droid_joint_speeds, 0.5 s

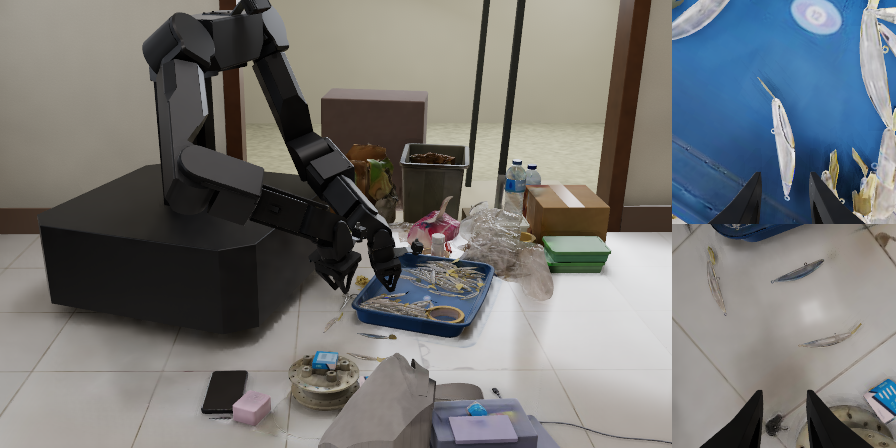R joints -37 43 67 -76 -43 37 46, 388 -219 166, 5 31 -95, 94 -33 -5, 26. L joints 27 5 -45 43 50 63 -38, 415 91 41, 13 23 -97, 51 -85 -13, 28. Camera 904 -1666 876, -32 88 -34, 94 34 0

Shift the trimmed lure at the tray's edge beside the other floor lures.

[0.00, 0.00, 0.00, 0.00, 0.00, 0.00, 0.00, 0.74, -0.01, -0.81, -0.46, 1.05, -0.11, -0.26, -0.57, 0.70]
